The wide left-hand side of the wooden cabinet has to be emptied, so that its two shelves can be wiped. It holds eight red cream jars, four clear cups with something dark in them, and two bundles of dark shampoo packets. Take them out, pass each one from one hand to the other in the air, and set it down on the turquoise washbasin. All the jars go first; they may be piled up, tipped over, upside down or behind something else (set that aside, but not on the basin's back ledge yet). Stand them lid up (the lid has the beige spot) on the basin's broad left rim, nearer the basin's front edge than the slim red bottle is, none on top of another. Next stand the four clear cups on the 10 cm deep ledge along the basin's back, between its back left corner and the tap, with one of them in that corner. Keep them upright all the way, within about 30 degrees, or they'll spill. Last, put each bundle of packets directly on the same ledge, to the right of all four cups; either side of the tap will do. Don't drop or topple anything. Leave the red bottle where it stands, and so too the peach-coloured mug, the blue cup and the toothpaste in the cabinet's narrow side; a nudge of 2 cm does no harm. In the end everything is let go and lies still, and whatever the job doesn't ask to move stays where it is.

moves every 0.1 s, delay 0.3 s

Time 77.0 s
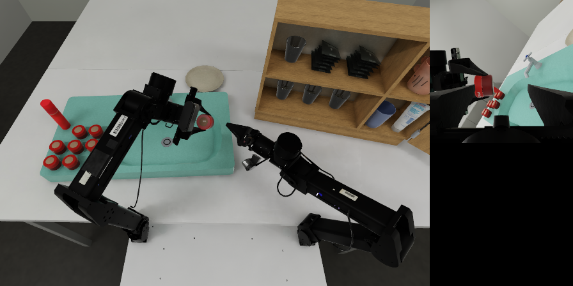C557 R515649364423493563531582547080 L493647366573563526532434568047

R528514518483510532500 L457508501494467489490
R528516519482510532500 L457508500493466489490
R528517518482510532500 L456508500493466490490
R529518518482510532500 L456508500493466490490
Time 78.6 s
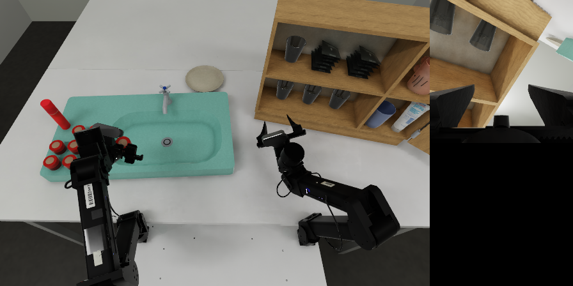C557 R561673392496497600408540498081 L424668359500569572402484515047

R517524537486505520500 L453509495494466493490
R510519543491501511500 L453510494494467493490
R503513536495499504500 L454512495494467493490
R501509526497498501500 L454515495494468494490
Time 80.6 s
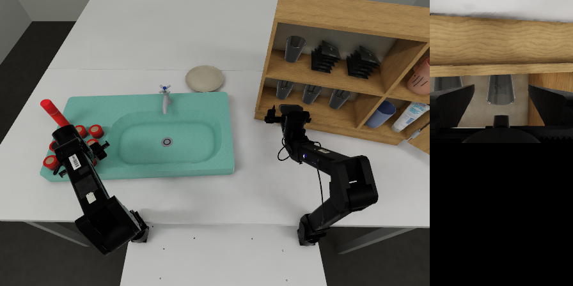C557 R574685416506523597400498507081 L387691355467587536426500432047

hold
R501500509 L500500500500500500516
R502500518 L500500500500500500516
R503500529 L500500500500500500511
R503500536 L501502499
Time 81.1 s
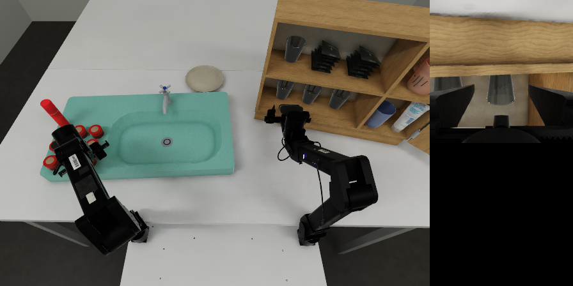C557 R574685416506523597400498507081 L387690355467587536426500433049

R503501536 L502494498
R503501533 L502486497
R502501524 L512473497501505499527
R502502517 L522465497501510498527
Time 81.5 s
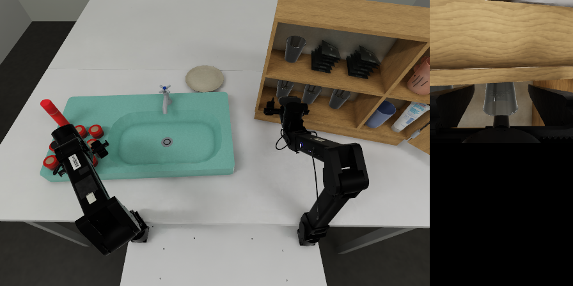C557 R575685428507523597400498507081 L387690356467587537426500433061

R501502509500500500460 L539466501503521496515
R501501504500500500460 L551472504504528495500
R501500501500500500472 L559477505505533495500
R501500501500500500488 L559477506506534495500
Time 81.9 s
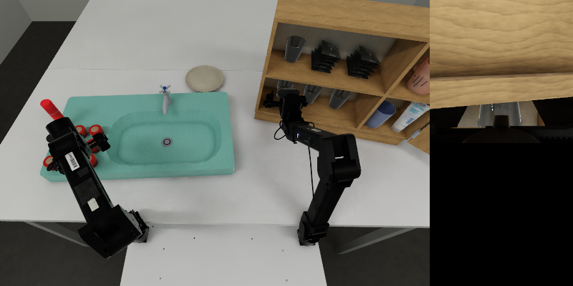C557 R575685437506523597400498507075 L391678356469585542421501439086

R501495496500501500488 L559479506506534495500
R500489491500501500488 L559479506506534496500
R497490472 L559480505506534496500
R495493457 L559481505506534496500
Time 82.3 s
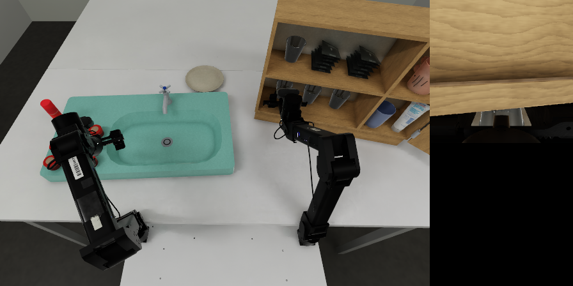C557 R575686437506524597400498507052 L412667358493582557403509476087

R495496450 L559483505506534495500
R495494449 L559484505506534495500
R495493448503501501490 L558485505506534496500
R495493448 L557486505506534496500
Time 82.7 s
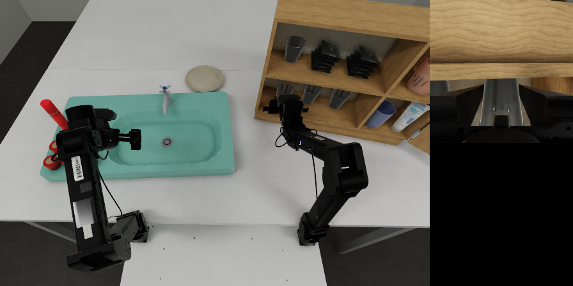C557 R573685425506525597400499506052 L433659361522576561403512520087

R490491450502495501490 L557487505507534496500
R484490453501489501490 L557487505507533495500
R474488461500478501490 L557488504507534495500
R467486469500470500490 L557489504508534495500
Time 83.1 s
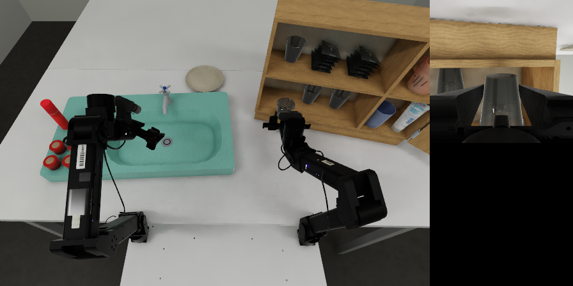C557 R571684407505524597400499506052 L452654364547571552418513556087

R463485474500466500490 L557491503507534495500
R463486475500465499490 L556491503507534495500
R462484477500464499490 L552492502507532496500
R463481477501464500490 L549494501506531496500
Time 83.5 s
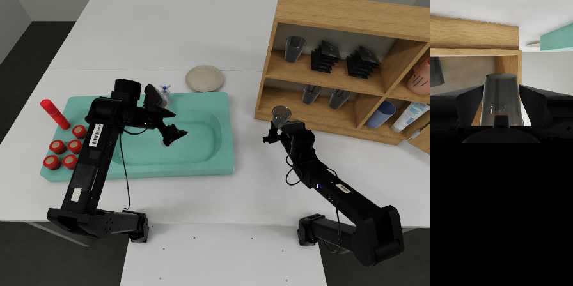C557 R561678391477522595403498477052 L476649367571564530455509589087

R463482476501464500490 L535496498503523497500
R464484475501464500490 L523498497501516498500
R464483475501464500490 L510499496499508499500
R464483475501464500490 L504500495498504499500
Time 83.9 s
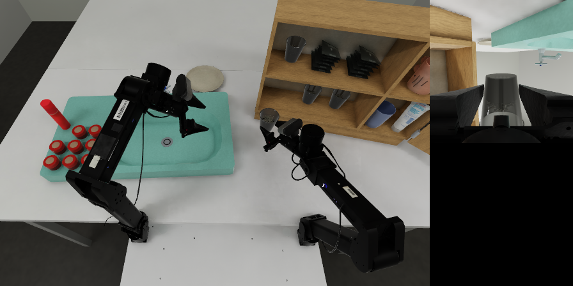C557 R547672384438523575422498437052 L496646369580559507492500600087

R462484474501464500490 L501501496497501499500
R460485473500464500490 L501501497497501499500
R457490475500469500490 L502501497497501499500
R454494479500473500490 L502501497497501499500
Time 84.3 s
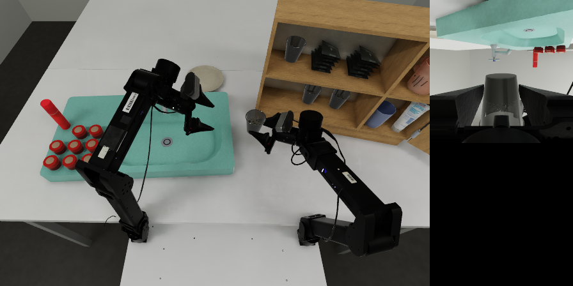C557 R533666377411523541458499409052 L500645369581559500501497600087

R463499487500485500490 L501501497497501499500
R474501493500494501490 L500501498
R488499498
R496500501
